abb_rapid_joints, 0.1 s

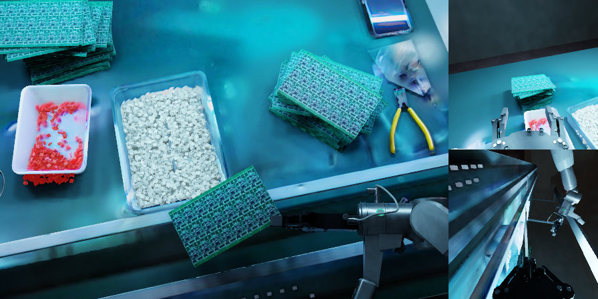R joints -4 62 -27 -102 -71 -45 -29, 325 -116 142, 24 96 -17, -5 19 98, 2. L joints -9 27 -15 -108 -17 44 -26, 572 346 286, 94 -24 -24, -25 -97 -3, 70. Camera 162 5 982, 34 -7 -94, -19 -98 0
T_ROB_R: MoveAbsJ [-4.1,62.4,-26.6,-101.5,-71.2,-44.6,-29.0], vmax, fine, tool0;
T_ROB_R: g_MoveTo 2.5;
T_ROB_L: MoveAbsJ [-9.0,27.1,-14.9,-108.4,-17.0,44.3,-25.8], vmax, fine, tool0;
T_ROB_L: g_MoveTo 70.2;

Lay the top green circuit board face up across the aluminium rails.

T_ROB_R: MoveAbsJ [0.9,59.0,-29.2,-98.4,-75.6,-48.9,-31.2], vmax, fine, tool0;
T_ROB_R: g_MoveTo 0.0;
